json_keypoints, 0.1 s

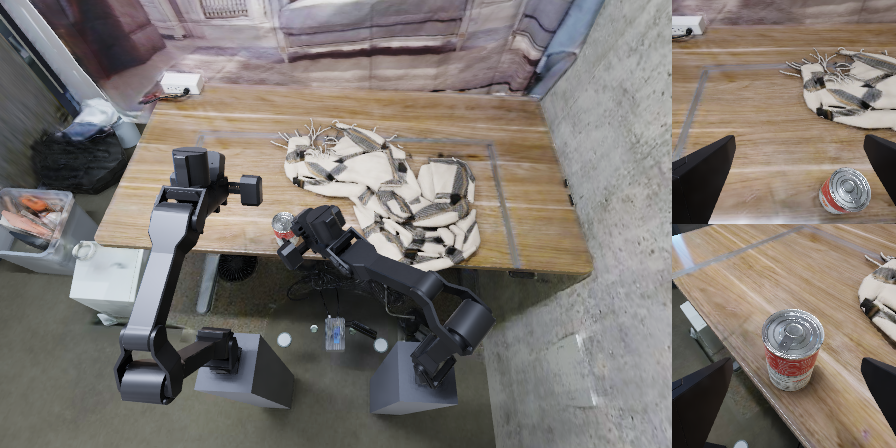R 306 88 147, 56 62 -55, 74 -67 0, 86. L 345 236 300, 80 -3 -59, -4 -100 0, 86. Camera -130 -31 942, 50 2 -87, 5 -100 0
{"right": {"points": [238.6, 14.3, 212.9, 267.1, 123.9, 146.8, 345.2, 53.0, 147.1]}, "left": {"points": [248.8, 240.0, 371.0, 343.4, 183.5, 300.0, 347.3, 289.0, 299.8]}}

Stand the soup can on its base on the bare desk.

{"right": {"points": [229.1, 4.8, 227.8, 257.5, 114.3, 161.5, 335.6, 43.3, 161.8]}, "left": {"points": [248.8, 240.0, 371.1, 343.4, 183.7, 300.0, 347.3, 288.8, 299.7]}}
